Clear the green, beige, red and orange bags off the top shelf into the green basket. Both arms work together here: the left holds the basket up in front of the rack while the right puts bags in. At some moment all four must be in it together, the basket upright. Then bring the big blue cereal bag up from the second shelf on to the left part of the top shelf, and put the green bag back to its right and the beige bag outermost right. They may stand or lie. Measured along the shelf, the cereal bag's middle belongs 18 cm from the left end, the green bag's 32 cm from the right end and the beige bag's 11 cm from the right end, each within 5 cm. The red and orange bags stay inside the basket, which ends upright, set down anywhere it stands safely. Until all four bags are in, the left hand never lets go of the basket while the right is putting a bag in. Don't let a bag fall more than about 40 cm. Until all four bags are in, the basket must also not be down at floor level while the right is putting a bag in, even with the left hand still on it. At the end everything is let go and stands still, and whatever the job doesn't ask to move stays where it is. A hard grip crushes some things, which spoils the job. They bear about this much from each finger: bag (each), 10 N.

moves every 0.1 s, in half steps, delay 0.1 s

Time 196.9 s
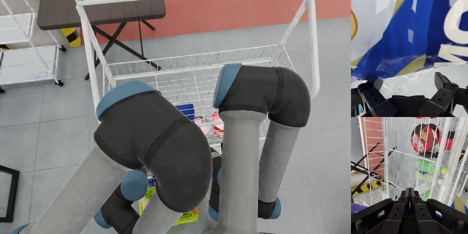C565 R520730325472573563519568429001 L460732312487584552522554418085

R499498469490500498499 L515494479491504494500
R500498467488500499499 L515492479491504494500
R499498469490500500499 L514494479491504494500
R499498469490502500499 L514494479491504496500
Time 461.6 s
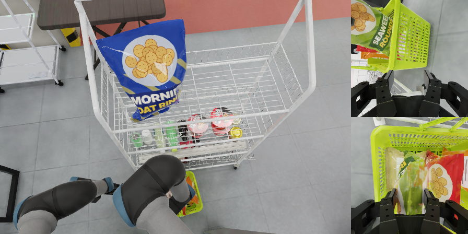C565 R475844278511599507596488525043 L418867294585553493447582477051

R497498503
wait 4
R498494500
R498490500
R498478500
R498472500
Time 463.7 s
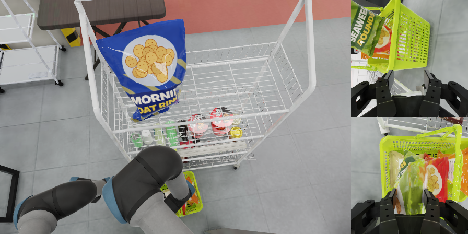C565 R473826279510599508596488525043 L418867294585553493447582477051

R497470497
R499468498
R501468496
R503466497500502500500
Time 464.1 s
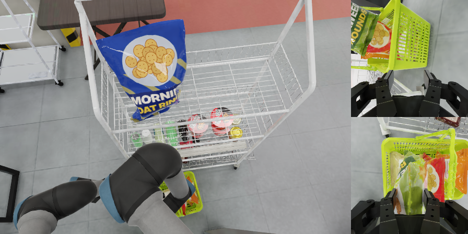C565 R473820279510599508596488525043 L418867294585553493447582477051

R503468497
R502470499
R504472499
R506470499500502500500
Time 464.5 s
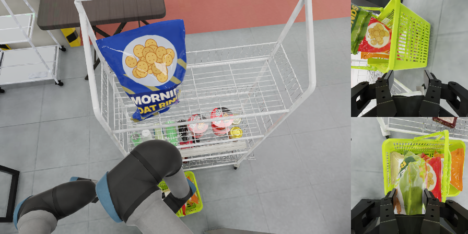C565 R473814279510599508596488524043 L418867294585553493447582477051

R506468499500504500500
R506468499
R506468499
R506472499500502500500
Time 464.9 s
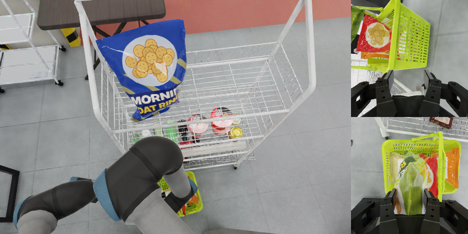C565 R474809279510599508597488523043 L418867294585553493447582477051

R506470499500504500500
R508470500
R508468500500504500500
R508468500
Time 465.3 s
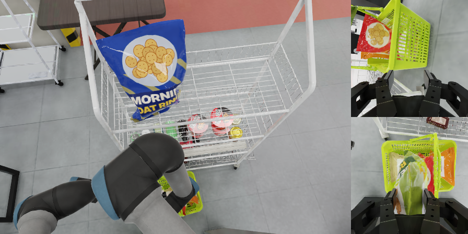C565 R475803279511599507597488521043 L418867294585553493447582477051

R506468499500504500500
R508468500
R508468502500504498500
R508468500
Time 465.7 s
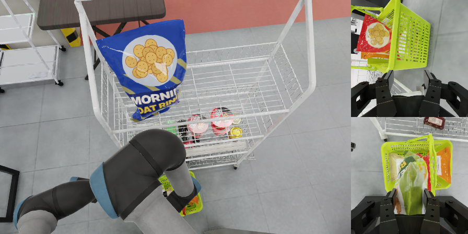C565 R476797279511599507597488519043 L418867294585553493447582477051

R508468500500504500500
R509470498500504500500
R508468500
R508470500500504500500
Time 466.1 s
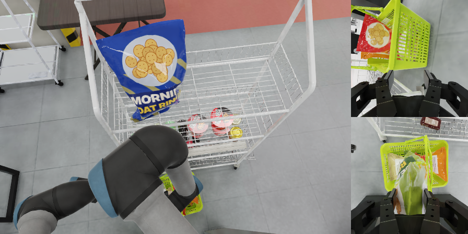C565 R478791279511599507598488517043 L418867294585553493447582477051

R508468500500506500500
R510470500500506500500
R510468500500506500500
R510470500498506500500
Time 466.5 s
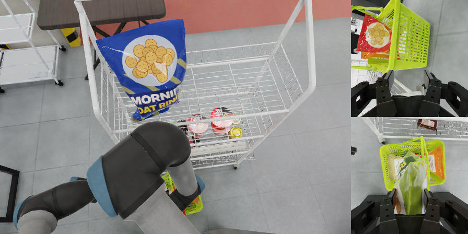C565 R479786279511599507598488514043 L418867294585553493447582477051

R510468500498506500500
R508470500500506500500
R511470499500506500500
R510470500500508500500
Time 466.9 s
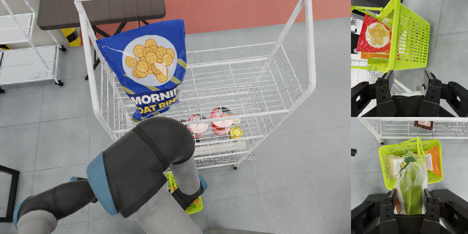C565 R481780279511599506599488511043 L418867294585553493447582477051

R512468501500508500500
R512468501500508500500
R513470499500508500500
R512470501500508498500
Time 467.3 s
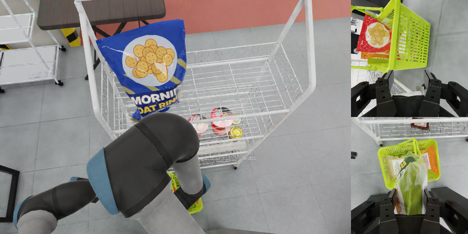C565 R482774280511599506599488506043 L418867294585553493447582477051

R512470501500508498500
R512470501498508500500
R513470499498508500500
R513470499500508500500
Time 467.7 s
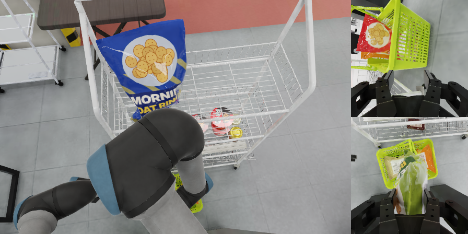C565 R484769280512599505599488502043 L418867294585553493447582477051

R510470500500508500500
R512470501500508500500
R510470500500508500500
R513470499500508500500
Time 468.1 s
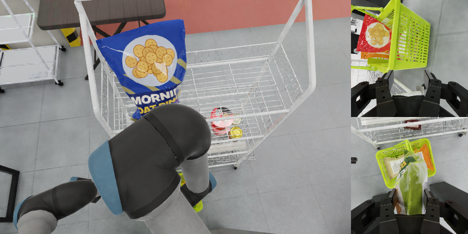C565 R486763280512599505599488497043 L418867294585553493447582477051

R513470499498510500500
R513470499498510500500
R508480500500506498500
R508484500500504500500
